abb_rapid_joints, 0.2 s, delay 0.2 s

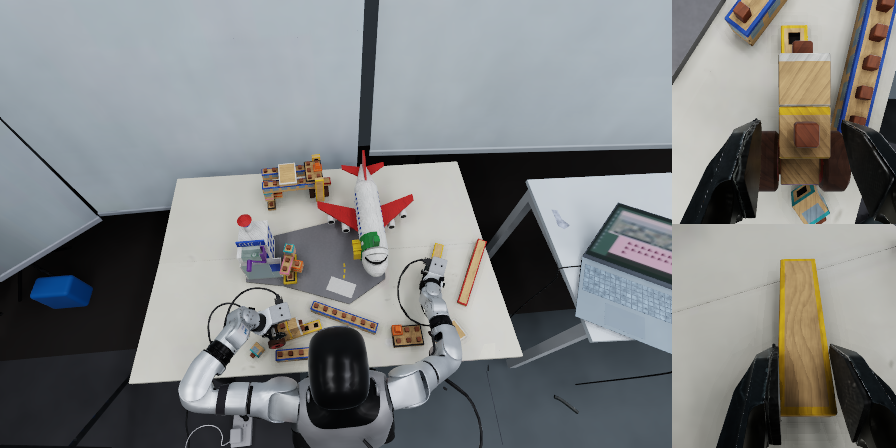R joints -35 -51 25 31 70 12 -23, 395 -355 29, 78 -36 -51, -41 -91 1, 31. L joints -45 101 -39 -30 -50 33 -49, 219 162 112, 11 -48 -87, -98 -22 0, 51. Camera -83 6 1153, 52 -3 -85, -9 -100 -2
T_ROB_R: MoveAbsJ [-35.3,-50.9,24.9,31.4,70.4,12.3,-23.3], vmax, fine, tool0;
T_ROB_R: g_MoveTo 31.2;
T_ROB_L: MoveAbsJ [-45.2,100.8,-39.2,-30.0,-50.5,33.1,-49.4], vmax, fine, tool0;
T_ROB_L: g_MoveTo 50.9;

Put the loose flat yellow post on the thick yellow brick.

T_ROB_R: MoveAbsJ [-23.9,-61.7,21.2,13.9,73.2,11.4,-19.4], vmax, fine, tool0;
T_ROB_R: g_MoveTo 18.8;
T_ROB_L: MoveAbsJ [-53.3,95.5,-34.1,-32.4,-58.0,41.6,-50.5], vmax, fine, tool0;
T_ROB_L: g_MoveTo 51.8;
